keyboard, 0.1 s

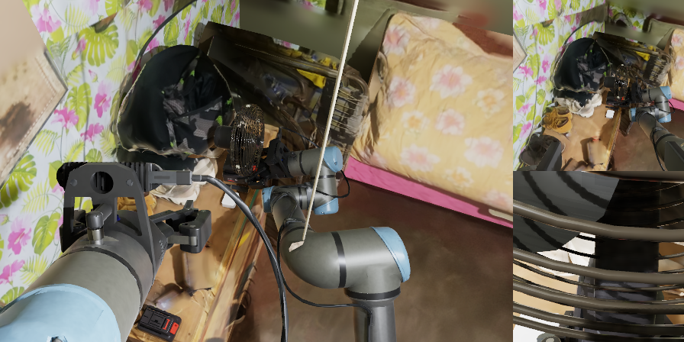R -46 1249 766, -88 44 16, 18 0 98, 69. L -126 498 253, 0 70 71, 100 0 0, 87. Camera 1313, 0 85 52, 100 0 0

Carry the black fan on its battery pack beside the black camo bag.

R> d1 w5 x10
